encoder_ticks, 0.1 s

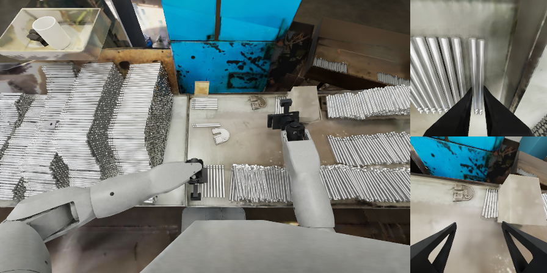R joints 6 -9 -1 97 1 -40 0, 592 -308 120, 77 -11 -63, 0 -98 17, 89. L joints 24 44 -78 -107 -64 -21 70, 303 102 16, 1 1 -100, -1 100 1, 20. Torso joints -67. Base. Head 0 66. Camera 162 59 840, 40 0 -91, 0 -100 -1
2118,1941,2038,3150,2058,1588,2048,89,2325,2551,1160,834,1319,1812,2839,20,-67,0,0,2048,2048,2798

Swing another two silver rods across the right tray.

2118,1941,2038,3150,2058,1588,2048,89,2329,2554,1168,821,1339,1816,2856,9,-67,0,0,2048,2048,2798
